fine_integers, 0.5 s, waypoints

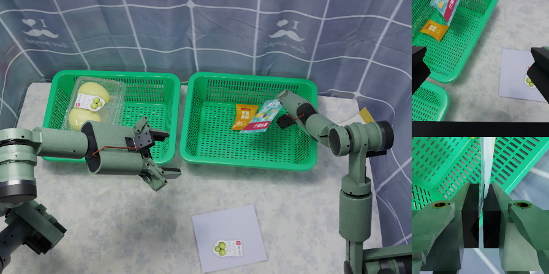R 614 -218 131, 66 17 -73, 50 62 60, 3. L 395 42 284, 24 -67 -70, -94 -34 0, 74. Camera 17 -39 1180, 42 1 -91, 3 -100 0
61425,-21838,13110,9889,22724,6067,254,39481,4194,28402,20889,-14615,8676,7406

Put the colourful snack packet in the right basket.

60748,-13990,8172,8516,23330,7381,0,39511,4006,28252,20882,-14588,8687,7496
